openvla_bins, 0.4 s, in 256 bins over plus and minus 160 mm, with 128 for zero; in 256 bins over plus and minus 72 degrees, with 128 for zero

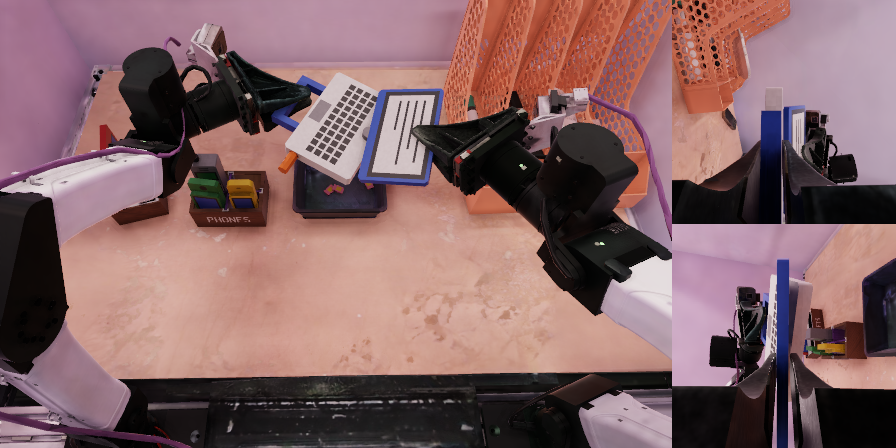R 119 -116 543, -51 -69 51, 27 44 86, 8. L -53 -185 600, 85 -44 27, 9 -38 -92, 14. Camera 701, 0 -48 -88

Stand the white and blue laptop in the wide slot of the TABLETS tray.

118 124 112 146 156 99 0 136 121 121 141 128 141 0
